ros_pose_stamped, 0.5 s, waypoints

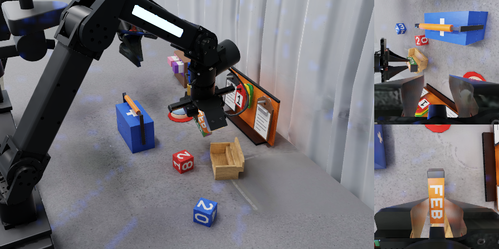R 461 -123 119, 19 32 -93, 98 -15 15, 24. L 396 124 198, 6 -72 -69, 4 69 -72, 35. Camera 23 -833 611, 41 74 -53, 87 -49 0
right_pose: {position: {x: 0.4611, y: -0.1233, z: 0.1188}, orientation: {x: -0.737, y: -0.649, z: -0.182, w: 0.058}}
right_gripper: {position: 0.0236}
left_pose: {position: {x: 0.3957, y: 0.1239, z: 0.1984}, orientation: {x: 0.009, y: 0.919, z: -0.393, w: 0.036}}
left_gripper: {position: 0.0348}

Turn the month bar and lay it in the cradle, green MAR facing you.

right_pose: {position: {x: 0.4684, y: -0.1658, z: 0.1020}, orientation: {x: -0.810, y: -0.582, z: -0.068, w: 0.026}}
right_gripper: {position: 0.0143}
left_pose: {position: {x: 0.3629, y: 0.2098, z: 0.2219}, orientation: {x: -0.091, y: 0.917, z: -0.380, w: 0.082}}
left_gripper: {position: 0.0355}
